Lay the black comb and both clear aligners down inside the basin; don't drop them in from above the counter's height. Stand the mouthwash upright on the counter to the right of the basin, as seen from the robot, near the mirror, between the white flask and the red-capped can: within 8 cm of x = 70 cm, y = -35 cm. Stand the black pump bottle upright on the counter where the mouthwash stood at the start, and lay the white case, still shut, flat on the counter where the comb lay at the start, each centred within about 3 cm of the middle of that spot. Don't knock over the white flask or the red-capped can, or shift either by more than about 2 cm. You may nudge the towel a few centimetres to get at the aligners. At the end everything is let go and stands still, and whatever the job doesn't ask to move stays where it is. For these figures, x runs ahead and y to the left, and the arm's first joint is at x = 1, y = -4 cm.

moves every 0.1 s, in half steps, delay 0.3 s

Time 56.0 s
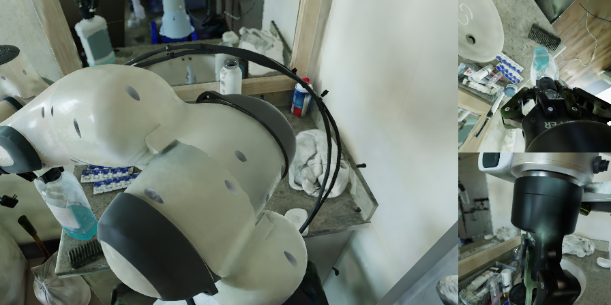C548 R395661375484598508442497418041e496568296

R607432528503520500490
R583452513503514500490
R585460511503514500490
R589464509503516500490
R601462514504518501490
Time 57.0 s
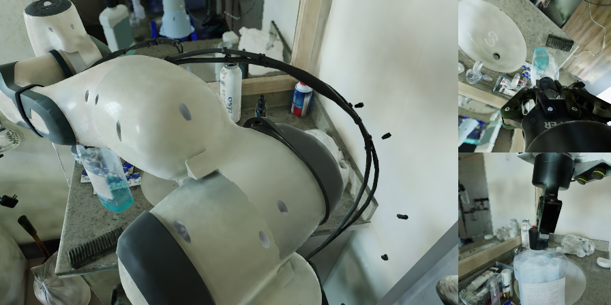C548 R421648390487599511426498432041e503570288

R583464504503516503490
R586464507502516501490
R596462510502520501490
R580466504502516501490
R580466504503516503490
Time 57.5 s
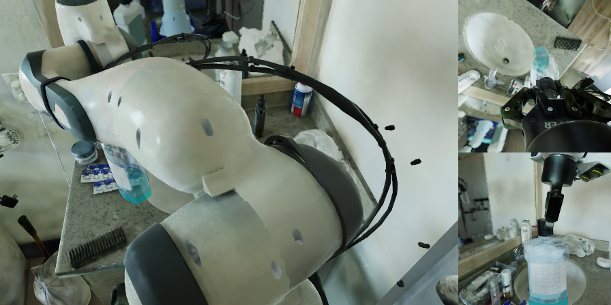C548 R434645395489598514420499440041e506571284

R581466506504516501490
R593464510504516501490
R576468503502514501490
R578468503502512501490
R581466506502512501490
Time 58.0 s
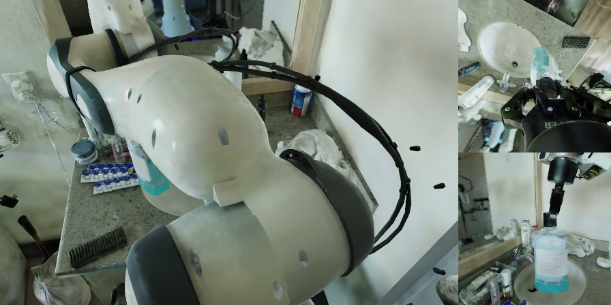C548 R448642401490598516414500449041e507571281

R591464513503514503490
R573464506503510503490
R574462508502508501490
R576460512502508501490
R586460515502508501490
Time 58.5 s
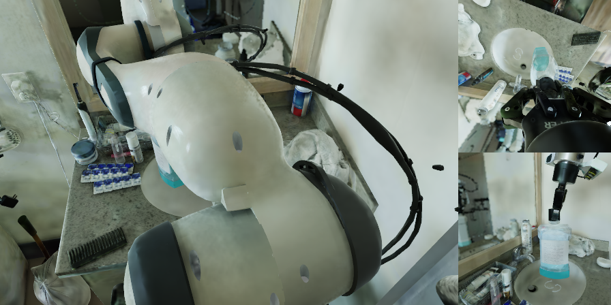C548 R462640406492598517409500458041e507572280

R569462511502506501490
R572464514500506503490
R574464518500506503490
R584464524500506500490
R568468518
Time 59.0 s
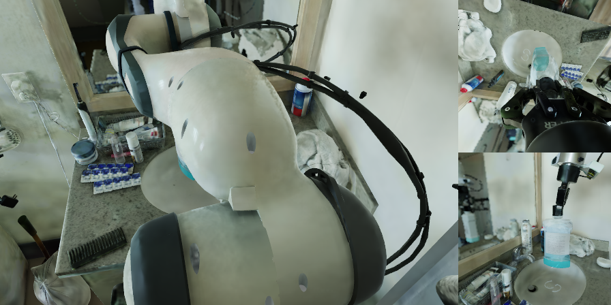C548 R476638410493598519407500464041e507572280

R569468521499504502490
R572468524
R583466528499504502490
R569470521
R570470522
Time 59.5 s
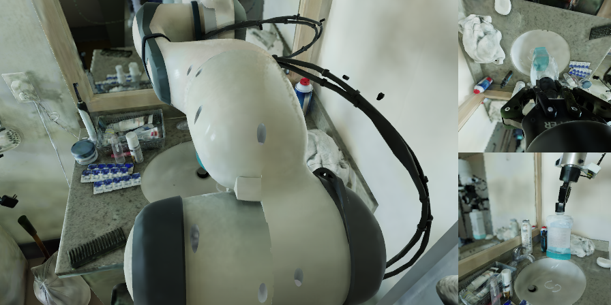C548 R489636415494598520405500469041e507571282

R572468524500500500490
R582466530
R566468521
R570470522499500502490
R573470525
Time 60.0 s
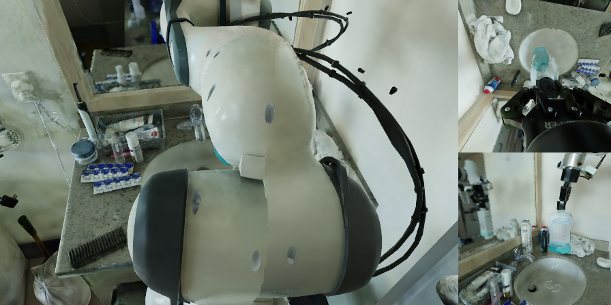C548 R502634421494598520404501471041e507570286

R582468530
R564468523
R568468525
R568468528
R577466533
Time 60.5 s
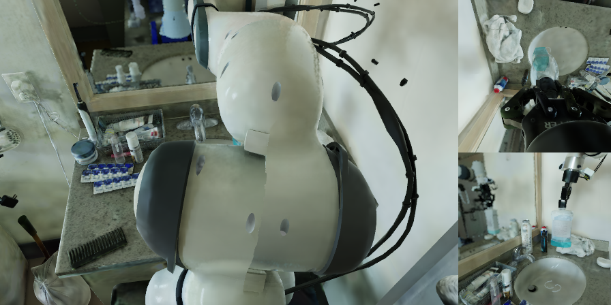C548 R516633427495598520404501472041e507569292

R558468525500498506490
R561468527500498506490
R562468529499498507490
R573466535499498507490
R558468528500498506490
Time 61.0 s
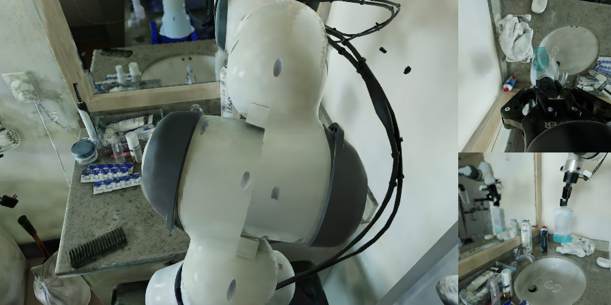C548 R530632432497598520404503473041e507569300

R560468532500496506490
R561468536500496506490
R572466542500496506490
R554466532500498506490
R548470545
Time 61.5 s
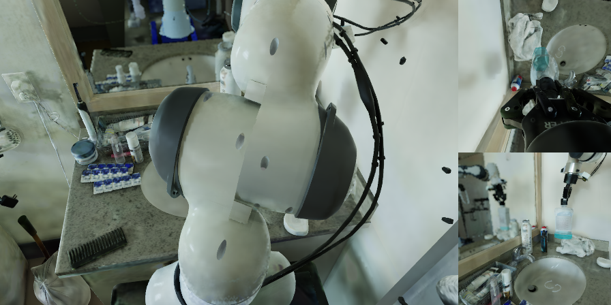C548 R543631438497598520404502473041e507569310

R542472559500498506490
R541474569503496505490
R534478581
R522484592
R510482584
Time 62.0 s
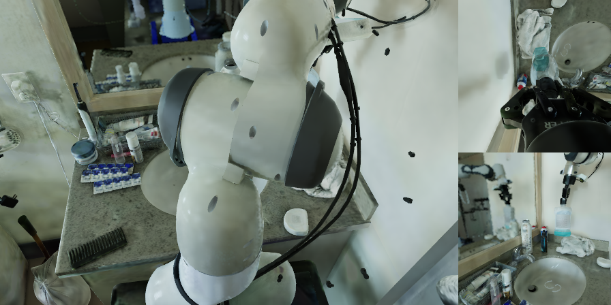C548 R553631446496598519404501473041e507571322

R496484588
R487484591
R484480578
R480482580
R479486581
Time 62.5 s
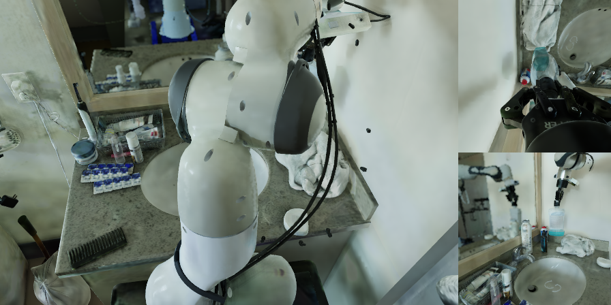C548 R556635461496598519404501472041e506577339

R481482570
R477494567
R475506568
R478500552
R477512546
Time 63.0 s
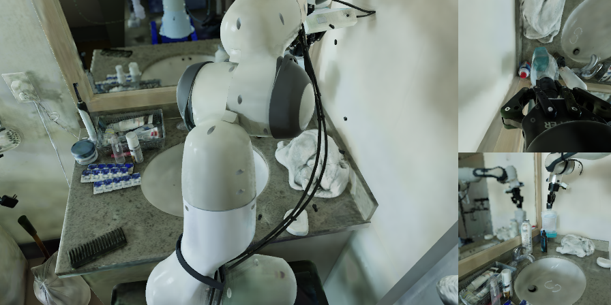C548 R553640475495598519404501470041e507586352

R477520543505504504490
R480506533505504504490
R482510534507504504490
R483508533507504504490
R483506530507504504490
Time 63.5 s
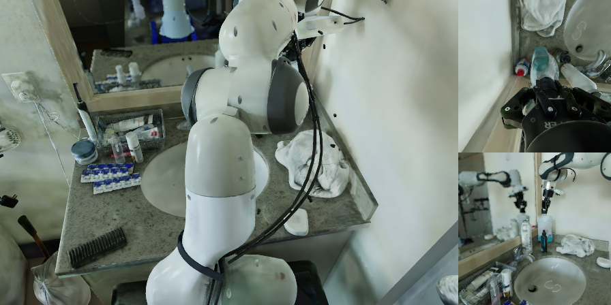C548 R550650483495598517405501470041e507593360

R482504524507502504490
R485498518509502505490
R488488514509504505490
R489484507509504505490
R489480504509504505490
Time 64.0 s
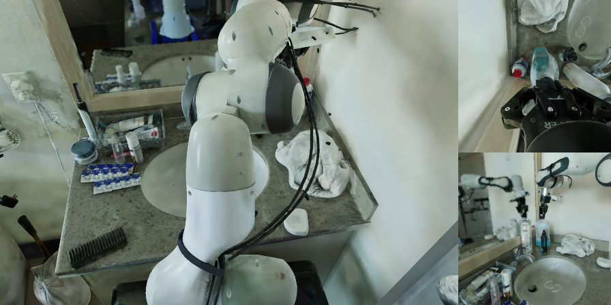C548 R548660488496599516405501470041e506596364

R489482501506502505490
R486486498506502505490
R486492498506502505490
R486498498506502505490
R485500496505502507490
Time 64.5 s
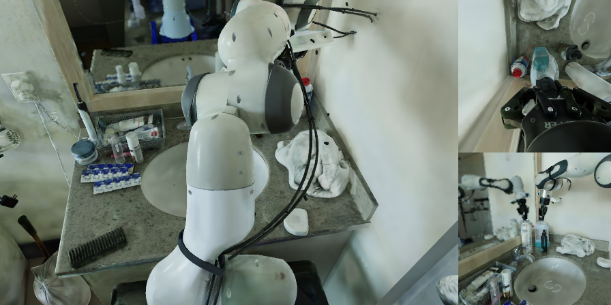C548 R548662489496598517404501471041e506597365

R484498494503502505490
R484498494503502505490
R484498494503502505490
R484498494503502505490
R484498494503502505490
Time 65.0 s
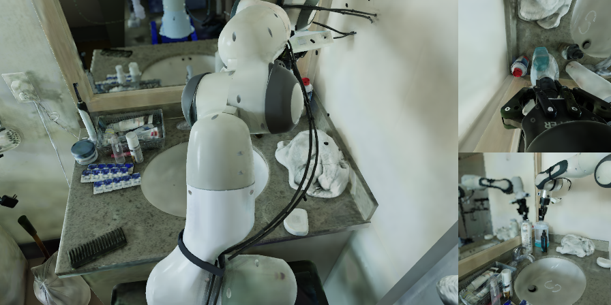C548 R548663490496598518404502471041e506597365

R484498494503502505490
R484498494503502505490
R484498494503502505490
R484498494503502505523
R484498494503502505523
R484498494503502505523
R484494494503502505518
R485482496505502504509
R491474495
R495474493
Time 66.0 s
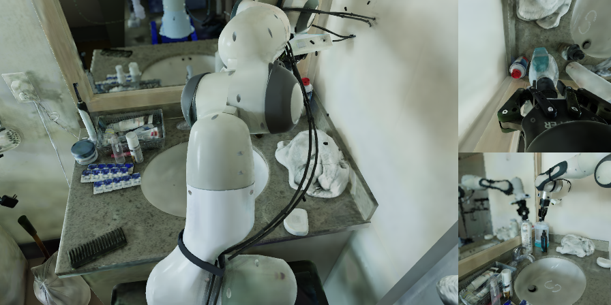C548 R547665489496598518404501471060e506597364

R499480492
R501492493
R501502496
R500506500
R500506503
